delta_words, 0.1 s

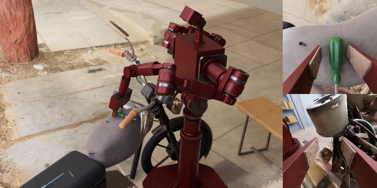R 189 1052 1978, -48 24 -84, -87 0 50, 40. L -136 1006 1677, -24 96 16, 53 -1 85, 44. Camera 1980, 0 47 88, 100 0 0

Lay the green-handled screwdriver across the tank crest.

R right 0 tipaway 0 close 1 L right 0 close 1
